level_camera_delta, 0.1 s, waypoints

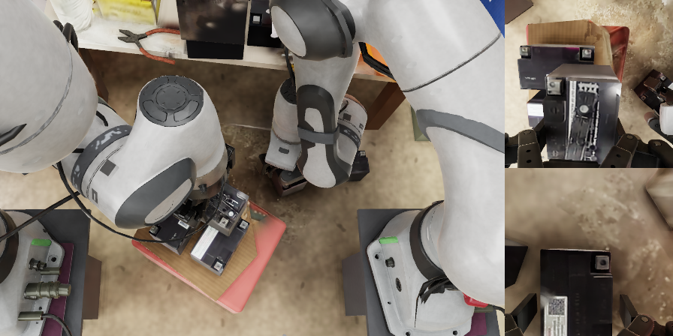R 163 1154 355, 5 99 -13, -92 0 -40, 88. L -11 834 198, 12 99 -7, 50 0 86, 68. Camera 1216, 7 95 29, 100 -7 0

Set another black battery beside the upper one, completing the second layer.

R501499498499499500460 L498504499500499500513
